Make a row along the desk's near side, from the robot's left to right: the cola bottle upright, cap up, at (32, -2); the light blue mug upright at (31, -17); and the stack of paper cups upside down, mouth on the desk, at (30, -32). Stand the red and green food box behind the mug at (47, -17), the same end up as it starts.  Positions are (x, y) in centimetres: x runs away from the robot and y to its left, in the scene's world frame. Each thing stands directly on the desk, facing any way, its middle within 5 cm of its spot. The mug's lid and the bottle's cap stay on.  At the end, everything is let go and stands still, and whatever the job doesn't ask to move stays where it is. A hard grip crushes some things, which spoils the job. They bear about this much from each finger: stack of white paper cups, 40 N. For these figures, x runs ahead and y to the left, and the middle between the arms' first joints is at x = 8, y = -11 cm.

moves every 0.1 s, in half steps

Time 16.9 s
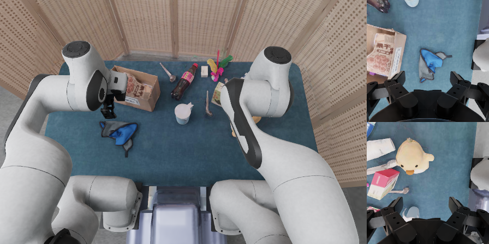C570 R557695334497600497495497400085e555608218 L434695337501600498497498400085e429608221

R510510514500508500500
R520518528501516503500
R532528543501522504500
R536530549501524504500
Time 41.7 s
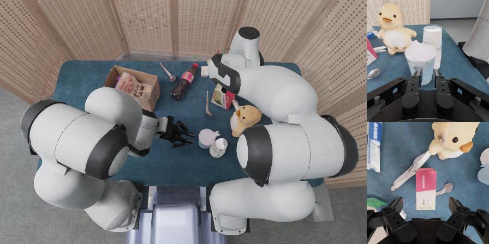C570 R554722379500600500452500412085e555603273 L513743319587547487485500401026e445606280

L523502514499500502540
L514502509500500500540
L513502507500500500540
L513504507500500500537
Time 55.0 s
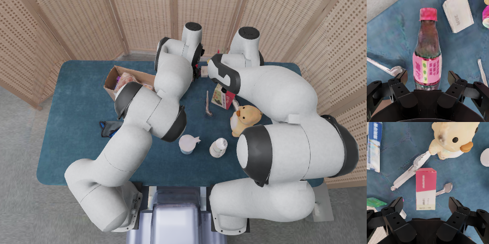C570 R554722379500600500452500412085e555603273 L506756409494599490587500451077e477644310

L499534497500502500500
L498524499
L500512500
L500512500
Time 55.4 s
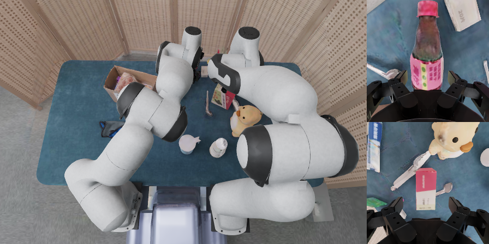C570 R554722379500600500452500412085e555603273 L506760408494599490587500451077e478646311

L498518499
L498518499
L498514499
L500512500
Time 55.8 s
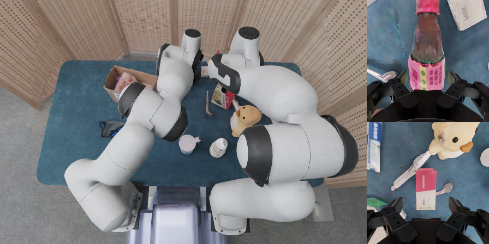C570 R554722379500600500452500412085e555603273 L506764408494599490587500451077e478648312

L500512500
L500506500
L499500502
hold
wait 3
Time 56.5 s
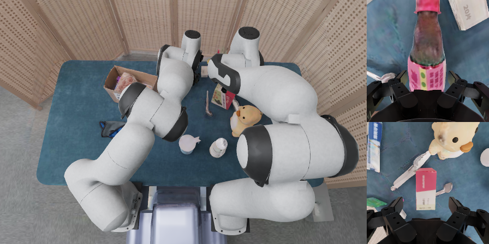C570 R554722379500600500452500412085e555603273 L505765408494599490587500450077e478648312

L500500500501500498460
L500500500503500499460
L499500497500500500460
L499500497500500500460
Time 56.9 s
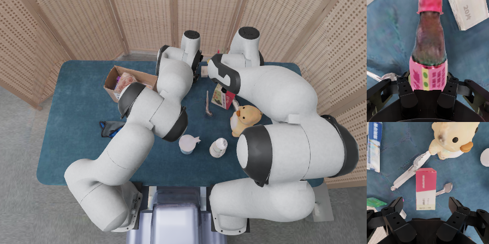C570 R554722379500600500452500412085e555603273 L505765408495599490587500450055e478648312

L501500498500500500460
L500498500500500500460
L500498500500500500460
hold
L500476500
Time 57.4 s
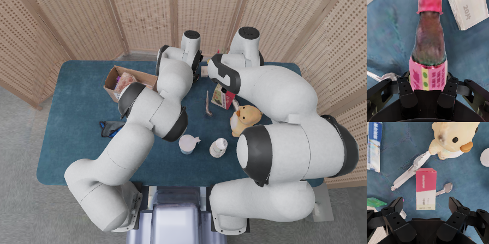C570 R554722379500600500452500412085e555603273 L506765408495599490587500450055e478647311

L500454500
L500428500
L496422501
L496456501
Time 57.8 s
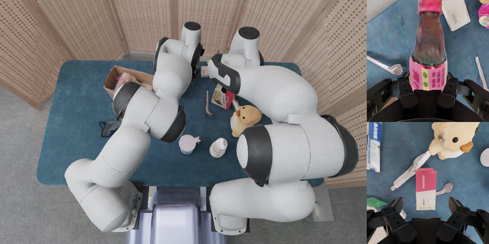C570 R554722379500600500452500412085e555603273 L506752408495599490587499450055e477642309

L497488501
L497506501
hold
L501492504
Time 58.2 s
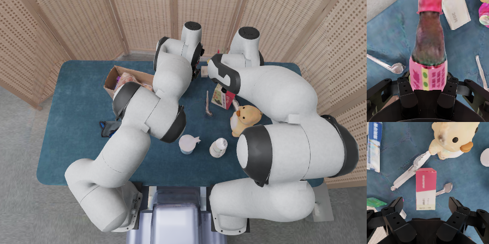C570 R554722379500600500452500412085e555603273 L506752408494599490587500450055e477641309

L499492504
L499496502
hold
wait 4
L495488485510504495490
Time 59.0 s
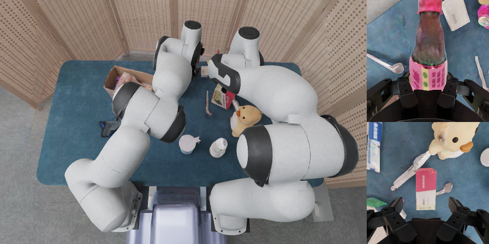C570 R554722379500600500452500412085e555603273 L506751408495599491587500450055e476639307

L491474471519508490490
L484462450527512484490
L480460442527512482490
L479464444531514479490
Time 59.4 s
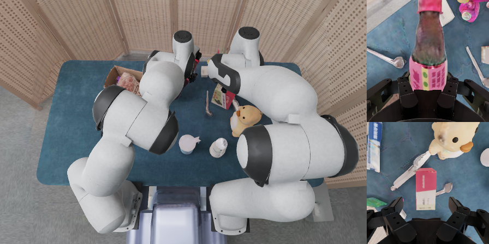C570 R554722379500600500452500412085e555603273 L503743400506599510582501443055e469623296

L479466440529516478490
L481468440528516476490
L481468440527516478490
L477470443528518476490
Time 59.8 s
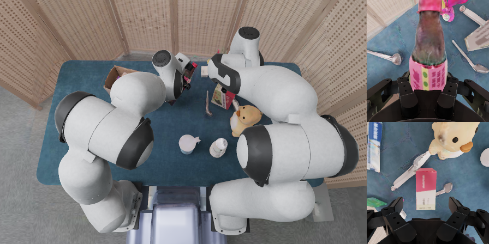C570 R554722379500600500452500412085e555603273 L499736387524593527574500433055e456611285

L482476449522516478490
L487484464516512484490
L487486470515510488490
L490488473512510489490
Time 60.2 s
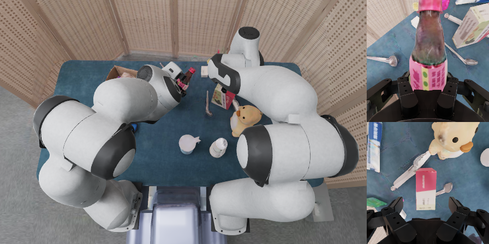C570 R554722379500600500452500412085e555603273 L497733379538586534567499426055e448607281

L483486464514510486490
L485488469512510489490
L481486457516514484490
L477486443518520479490
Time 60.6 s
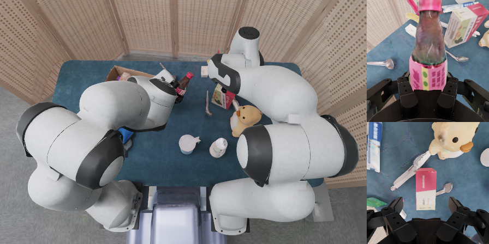C570 R554722379500600500452500412085e555603273 L495730372550578537559500419055e443604275

L469484430518524472490
L464486432517522474490
L470492434515524476490
L474496434513524475490
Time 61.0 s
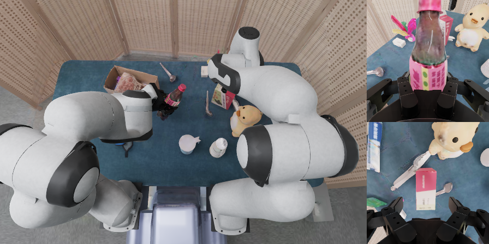C570 R554722379500600500452500412085e555603273 L490727358571562534543500410055e432601266

L471498433510526476490
L467498436510526478490
L470502434506528477490
L470506434506528477490
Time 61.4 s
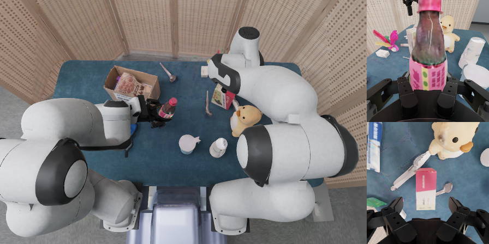C570 R554722379500600500452500412085e555603273 L484727343586546521524500403055e426601264

L468508434504528476490
L469508436504528476490
L472508435502528477490
L471508437500528477490
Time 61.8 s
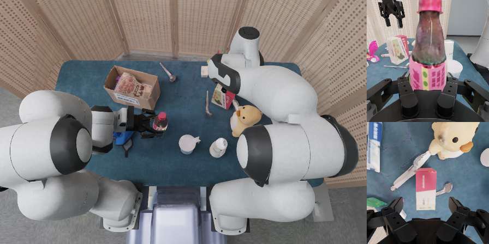C570 R554722379500600500452500412085e555603273 L478729329595530502503500400055e427603274

L471508437500528477490
L470508441498526476490
L482504466498516487490
L490512475500512489490
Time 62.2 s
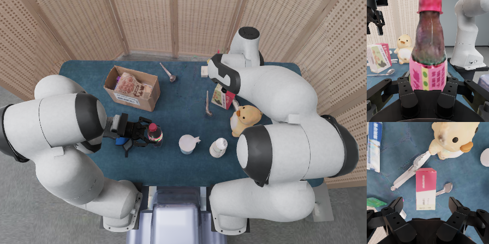C570 R554722379500600500452500412085e555603273 L474730319598517487486500401055e430608290

L492520474499512491490
L487528466496512488490e501536568
L491518484500506494490e492522540
L496508499
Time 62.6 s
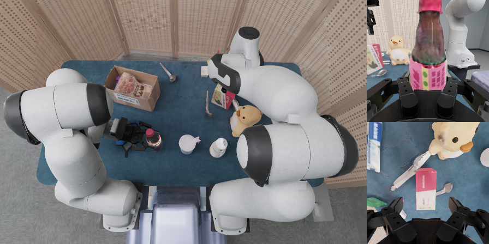C570 R554722379500600500452500412085e555603273 L472735315597512480480500402054e430614300

L503512499
L504522495
L503520499
L502514501
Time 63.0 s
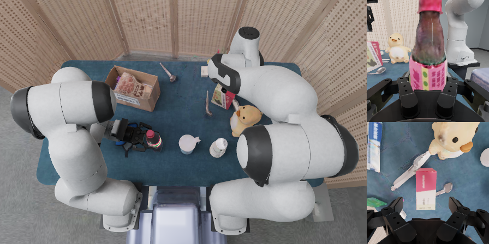C570 R554722379500600500452500412085e555603273 L472738314597512480480500402054e431616303

L503510499
L503514497
L503512499
L502506501
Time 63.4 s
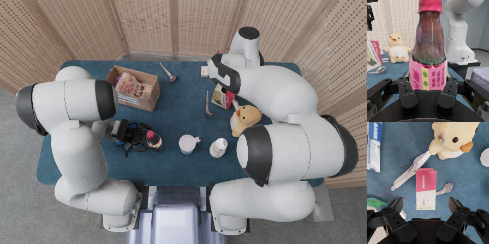C570 R554722379500600500452500412085e555603273 L472740314597511480480500402054e432618306

L502506501
L503506499
L501506498
L501506498
L500506500
L500506500
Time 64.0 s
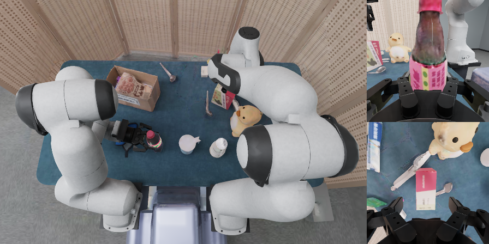C570 R554722379500600500452500412085e555603273 L472740314597511480480500402054e432618306

L501506498
L501504498
L500504500
L500504500
L500504500
L500504500
L500504500500500500530
L500504500500500500530
L500504500500500500530
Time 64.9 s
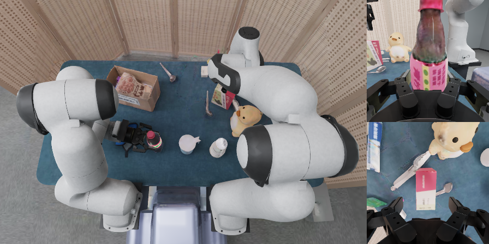C570 R554722379500600500452500412085e555603273 L472741314597511480480500402066e432618306

L498500499498502499523
L498498499500500500514
L498498499500500500505
hold
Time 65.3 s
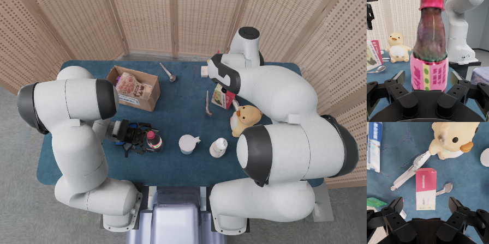C570 R554722379500600500452500412085e555603274 L472741314597511480480500402085e432619306

hold
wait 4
R500520500500500500479 L484498503
R499540502500500500479 L468496506
R501562503500500500483 L452494511
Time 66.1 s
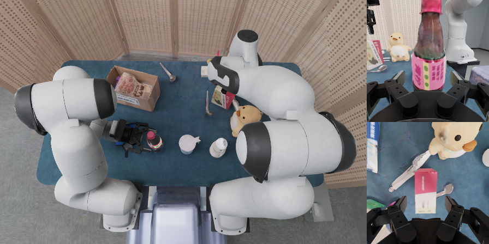C570 R554727379500600499452499412068e555604276 L467740315597511480480500402085e430618306

R501568504500500500492 L447494513
R499564502 L449488512
R499558502 L454480511
R499534502 L473484505
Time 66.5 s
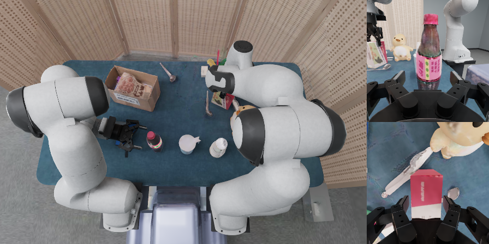C570 R554740379500600499452499412064e554607284 L457737317597511480480500402085e426618306

R499510502 L483480505
R499496502 L489476502
L486470504
L489480502
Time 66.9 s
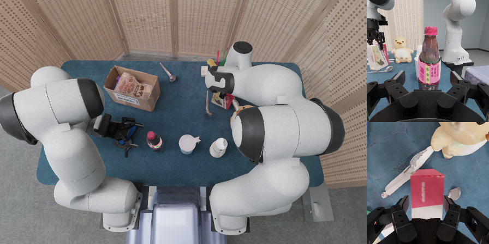C570 R554740379500600499452500412064e554607285 L454732318597511480480500402085e425615301

L496486501
L496488501
L495484502
L493486502
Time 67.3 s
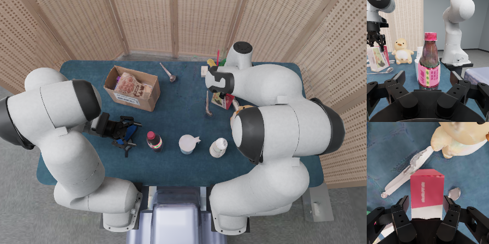C570 R554740379500600499452499412064e554607285 L453729318597511480480500402085e424613299

L496488501
L496488501
L496488501
L498494499
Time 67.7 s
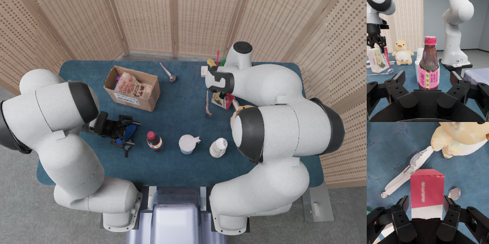C570 R554740379500600499452499412064e554607285 L452727318597511480480500402085e423612296

hold
hold
hold
hold
R501500498500500500460
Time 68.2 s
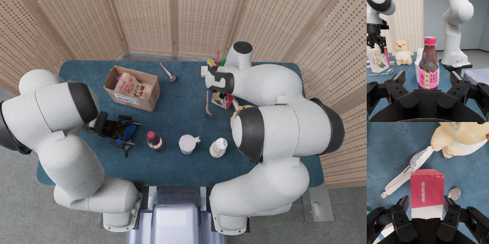C570 R554740379500600499452499412064e554607285 L452727318597511480480500402085e423612296

R501498498500500500460
R500498500500500500460
R498498499500500500460
R498500499500500500460
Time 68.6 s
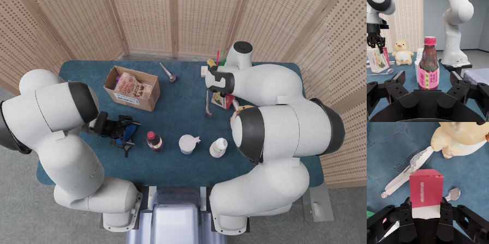C570 R554740379500600499452499412042e554607285 L452727318597511480480500402085e423612296

R498500499500500500460
R498500499500500500460
R498500499500500500460
R498482499
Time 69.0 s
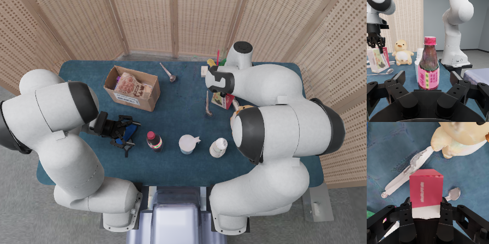C570 R554740379500600499452499412042e555607284 L452727318597511480480500402085e423612296

R498466499
R502446501
R504442501
R504466499
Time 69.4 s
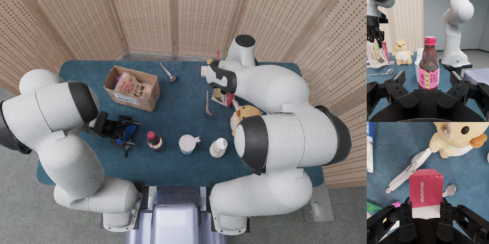C570 R553731379500600499452499412042e555605279 L452727318597511480480500402085e423612296

R504490499
R504502501
R505498504
R505496504
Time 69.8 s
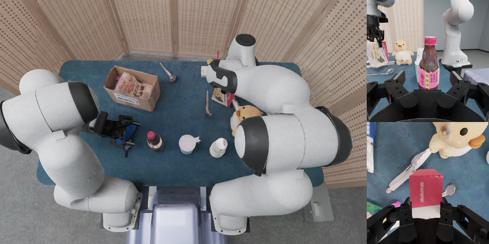C570 R553730379500600499452499412042e555605279 L452727318597511480480500402085e423612296

R504498501
hold
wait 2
R482496492
R464492481
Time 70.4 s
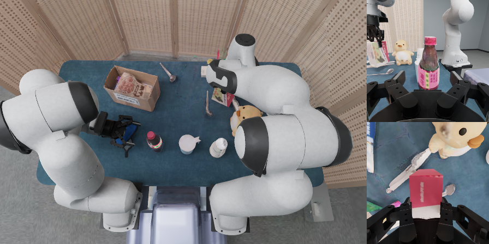C570 R553730379500600499452499412042e555605278 L452727318597511480480500402085e423612296

R445492470
R442494467
R442498467
R441500469
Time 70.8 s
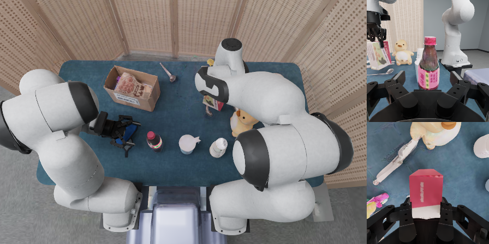C570 R539729371500600499452499412042e552603272 L452727318597511480480500402085e423612296

R441502469
R441504469
R442504467
R442504467
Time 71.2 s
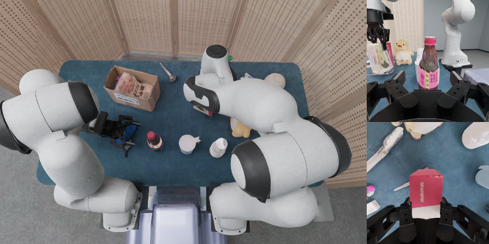C570 R527729364500600499452499412042e551602269 L452727318597511480480500402085e423612296

R442504467
R441504469
R439504468
R441504469
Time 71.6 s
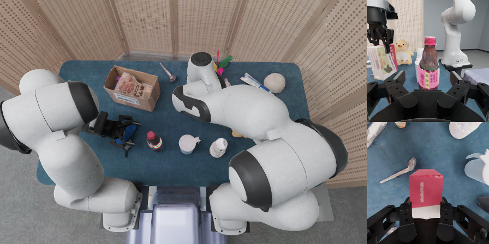C570 R515730358500600499452499412042e549602266 L452727318597511480480500402085e423612296

R466504482
R476510485
R476516485
R466520482
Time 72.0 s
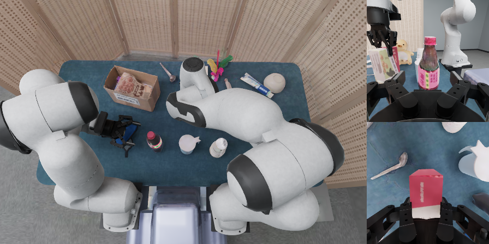C570 R508732354501600499452499412042e548602266 L452727318597511480480500402085e423612296

R476512490
R496514501
R501518503
R497524501
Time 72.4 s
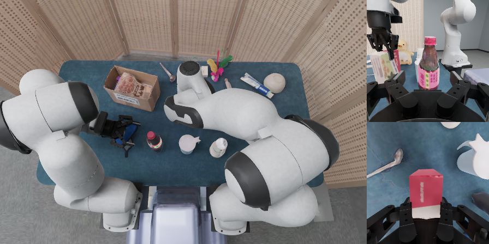C570 R506736353500600499452499412042e547603268 L452727318597511480480500402085e423612296

R497520501
R497514501
R498514499
R498516499
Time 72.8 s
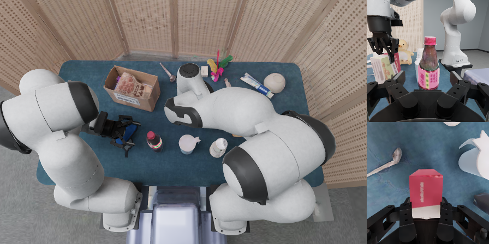C570 R506739353500600499452499412042e546603271 L452727318597511480480500402085e423612296

R498512499
R497506501
hold
hold
hold
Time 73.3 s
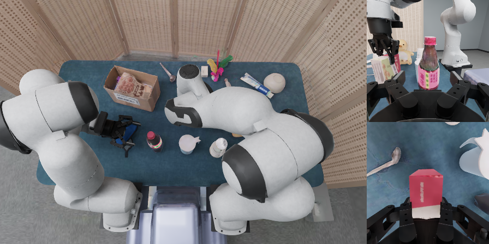C570 R506740353500600499452499412042e546603272 L452727318597511480480500402085e423612296

R499500502502500501540
R500500500502500501540
R501500498500500500540
R501500498500500500535
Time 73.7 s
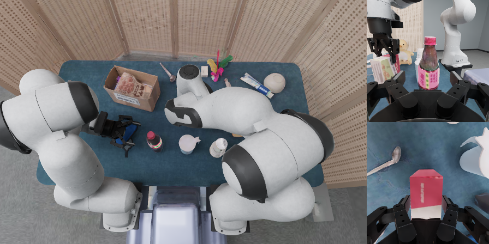C570 R505740353500600500452500412063e546603271 L452727318597511480480500402085e423612296

R501500498500500500527
R500500500500500500517
R500484500500500500509
R500468500
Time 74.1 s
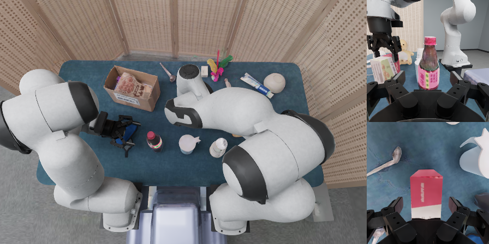C570 R505738353500600500452500412085e546603270 L452727318597511480480500402085e423612296

R501450498
R499444497
R499444497
R498444499
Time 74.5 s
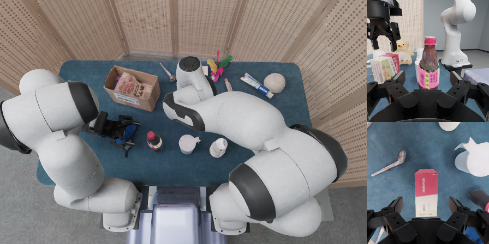C570 R506726353500600500452500412085e548601261 L452727318597511480480500402085e423612296

R498446499
R498444499
R501446498
R501448498
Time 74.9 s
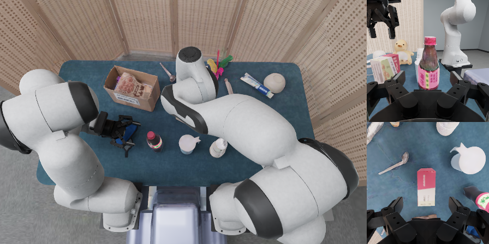C570 R506714353500600500452501412085e550601255 L452727318597511480480500402085e423612296

R500472500
R498494499
R498506499
hold
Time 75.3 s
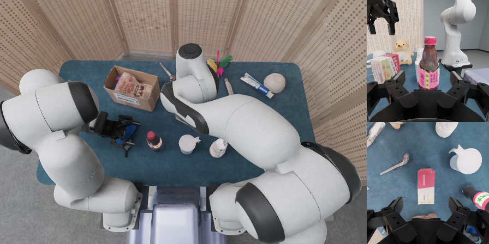C570 R506712353501600500452500412085e551601253 L452727318597511480480500402085e423612296

hold
hold
hold
hold
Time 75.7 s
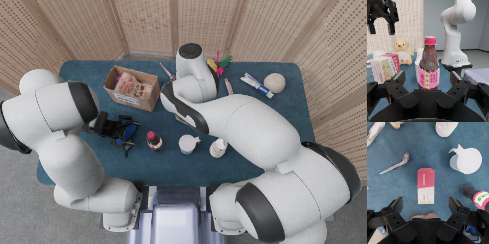C570 R505712353500600500452500412085e551601253 L452727318597511480480500402085e423612296

hold
hold
hold
hold
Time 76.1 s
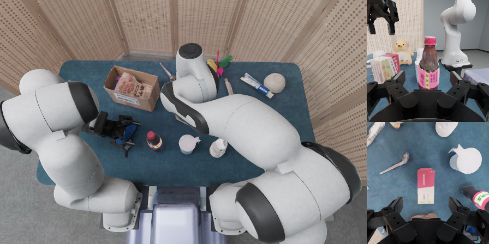C570 R505712353500600500452500412085e551601253 L452727318597511480480500402085e423612296

hold
hold
hold
hold
